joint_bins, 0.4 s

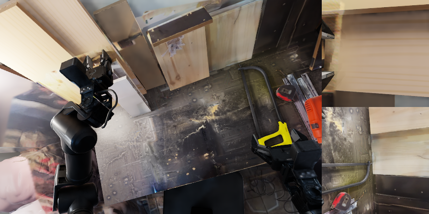R joints 23 -12 -10 -161 -25 82 -5, 355 -218 208, 80 14 -58, 18 -98 0, 107. L joints -19 35 -2 -120 62 52 53, 583 343 347, 92 29 -28, 30 -95 0, 52. Camera 306 -3 852, 19 22 -96, 4 -98 -22

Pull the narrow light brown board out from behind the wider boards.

128 128 128 128 128 128 128 255 97 128 131 131 145 149 142 27
